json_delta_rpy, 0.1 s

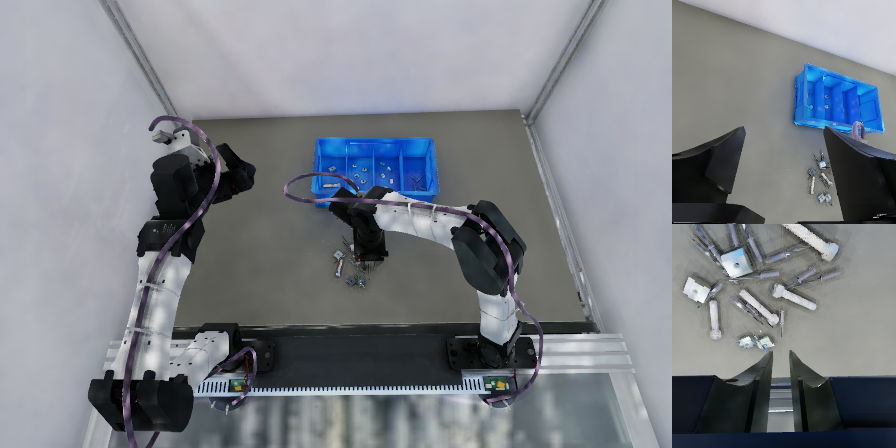R 215 -30 56, 7 -2 -100, 1 -100 2, 17. L 332 267 300, 92 -14 -37, 2 -92 39, 84. Camera -149 21 952, 47 3 -88, -1 -100 -4

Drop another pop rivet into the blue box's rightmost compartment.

{"right": {"position": {"x": 1.3, "y": 0.7, "z": -4.7}, "rotation": {"roll": 0.7, "pitch": -0.5, "yaw": -0.3}, "grip": 0.11}}
